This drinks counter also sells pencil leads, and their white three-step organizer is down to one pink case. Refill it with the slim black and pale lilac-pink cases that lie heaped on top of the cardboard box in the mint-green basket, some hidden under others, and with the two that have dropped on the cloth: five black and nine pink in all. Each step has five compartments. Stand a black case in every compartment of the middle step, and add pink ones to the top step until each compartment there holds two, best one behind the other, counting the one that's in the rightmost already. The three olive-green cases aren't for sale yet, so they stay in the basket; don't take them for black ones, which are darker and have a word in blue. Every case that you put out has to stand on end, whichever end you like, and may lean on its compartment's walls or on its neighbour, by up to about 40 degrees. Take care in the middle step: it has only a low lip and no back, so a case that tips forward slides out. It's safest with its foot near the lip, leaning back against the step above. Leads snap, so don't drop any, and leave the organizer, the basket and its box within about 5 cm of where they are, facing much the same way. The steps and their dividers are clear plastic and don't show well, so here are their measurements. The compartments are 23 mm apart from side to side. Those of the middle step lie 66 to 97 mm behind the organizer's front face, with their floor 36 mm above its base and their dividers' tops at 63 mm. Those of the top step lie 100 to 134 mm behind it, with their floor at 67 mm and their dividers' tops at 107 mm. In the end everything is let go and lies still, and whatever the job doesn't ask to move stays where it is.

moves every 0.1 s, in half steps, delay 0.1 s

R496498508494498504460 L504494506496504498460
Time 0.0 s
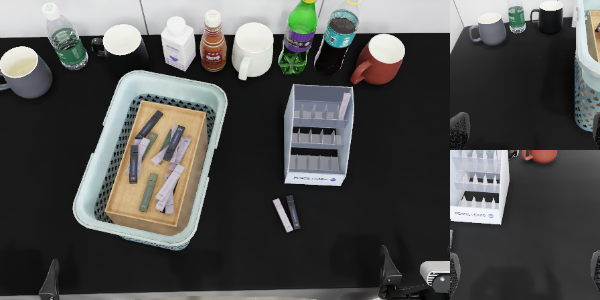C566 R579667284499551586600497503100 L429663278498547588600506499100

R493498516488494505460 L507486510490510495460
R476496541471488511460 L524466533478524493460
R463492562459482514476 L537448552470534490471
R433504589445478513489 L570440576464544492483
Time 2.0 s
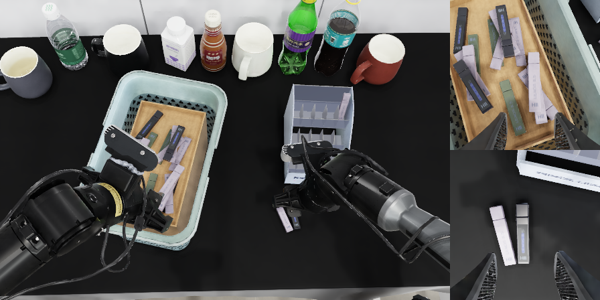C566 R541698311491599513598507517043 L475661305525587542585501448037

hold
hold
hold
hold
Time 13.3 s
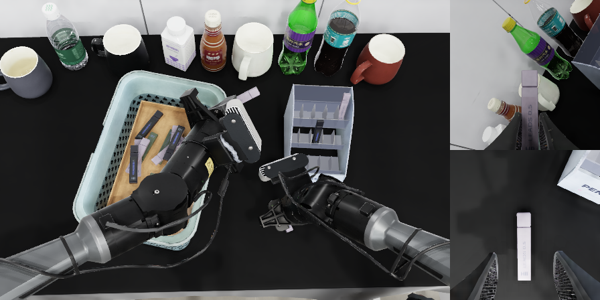C566 R534702310490596524593501537041 L508650338540536584550569447012

R500500496
R500500496
R500500496
hold
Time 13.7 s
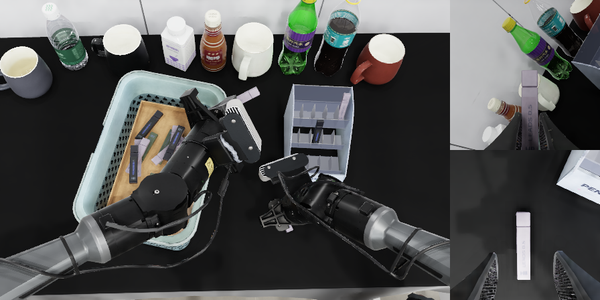C566 R534702310490597524593500536041 L508650338540536584550569447012

hold
hold
hold
R496506506494500498487
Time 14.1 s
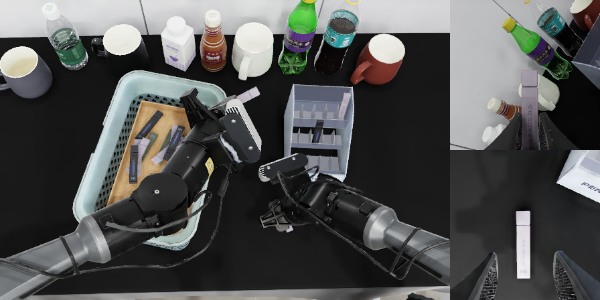C566 R534702309491597523593500537041 L508650338540536584550569447012

R493514514490502495487
R491528526480502491493
R488540533473502489500
R493542526476502491500
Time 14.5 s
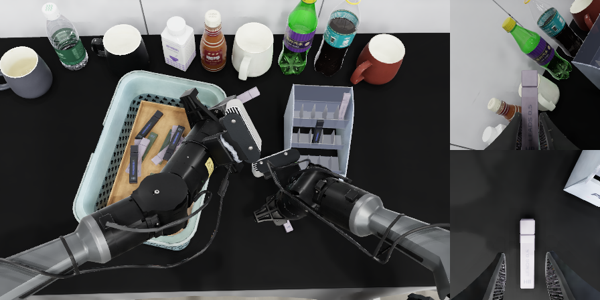C566 R532705312494598517593499537029 L508650338540536584550569447012

R499538512484502495500
R504530502492502498500
R504522502
R502514504
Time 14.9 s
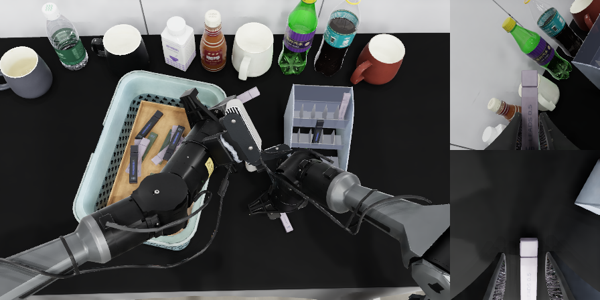C566 R532711314498600507593499537029 L508650338540536584550569447012

R502508504
R504504502
R504504502
R504504502
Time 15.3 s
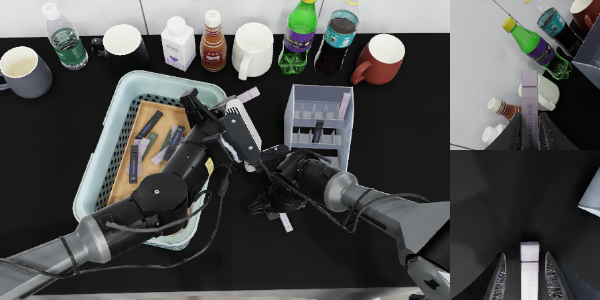C566 R531712314498600507593499537029 L508650338540536584550569447012

R504502502
R504502502
hold
hold
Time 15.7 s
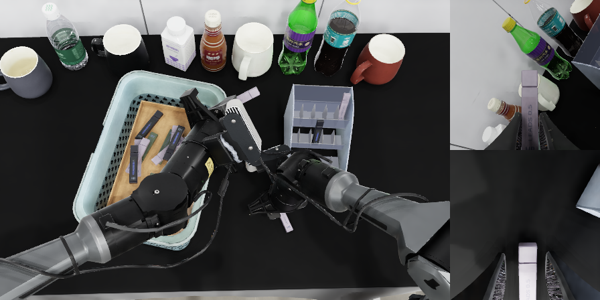C566 R532712314498600507593500536029 L508650338540536584550569447012

hold
hold
R500500500500500500480
R500500500500500500480
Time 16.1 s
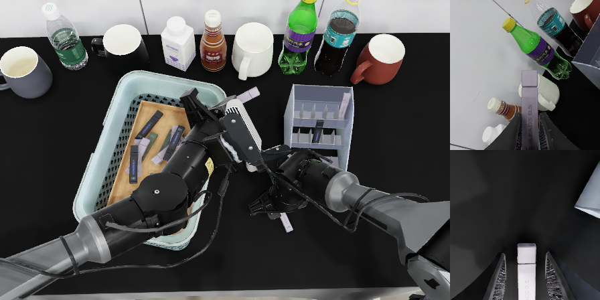C566 R532713314498600507593500536024 L508650338540536584550569447012

R500498500502500500491
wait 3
R498486500
R500472500502500502500
R498460508513502521500
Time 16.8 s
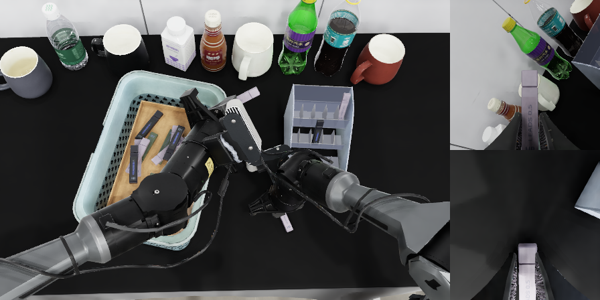C566 R532712314497600508593500536012 L508650338540536584550569447012

R493452516524504539500
R490440536541508554500
R487428553555510559500
R496408576567514556506
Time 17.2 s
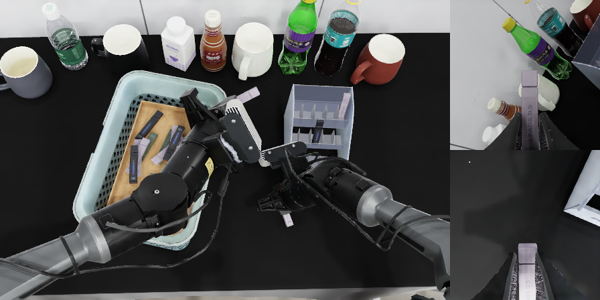C566 R532705317478595522593514534012 L508650338540536584550569447012

R505396590575520550500
R523384601580526540500
R537376606582530532500
R554372607583536522500
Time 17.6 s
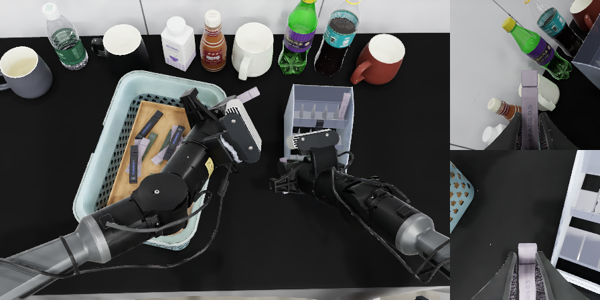C566 R533690331460569560591526532012 L508650338540536584550569447012

R569372606581542512500
R585388601576552496500
R589404595573556486500
R572446576555552473500
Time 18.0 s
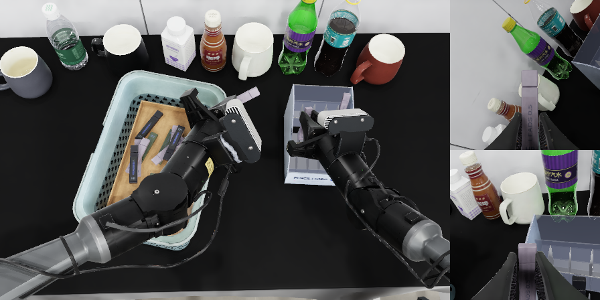C566 R542673345470537588595522523012 L508650338540536584550569447012

R549474561544546468500
R524494545525528475500
R510504539515514487500
R501502524506504496500
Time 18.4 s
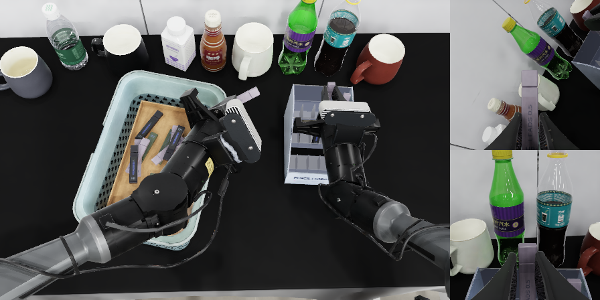C566 R552668356499515599600503501012 L508650338540536584550569447012

R495498516
R497492510
R498490508
R498492508
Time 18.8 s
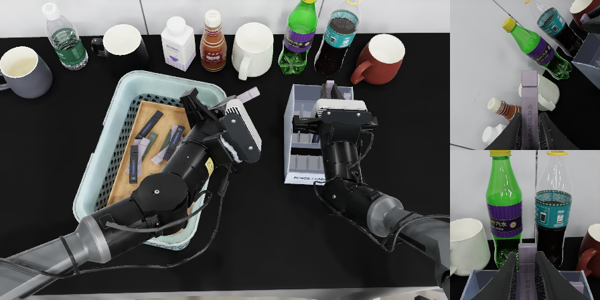C566 R552670358500514599600501499012 L508650338540536584550569447012

R496492508
R498492506
R498496504
hold
hold
